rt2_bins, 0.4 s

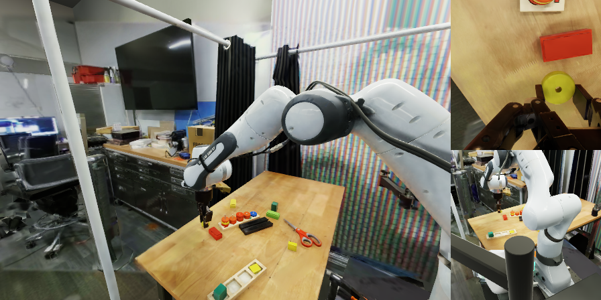R 700 40 70, 2 1 -100, -96 29 -2, 35. Camera 134 461 563, 69 -68 -23, -70 -71 -1

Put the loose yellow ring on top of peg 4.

0 117 47 136 129 128 128 255
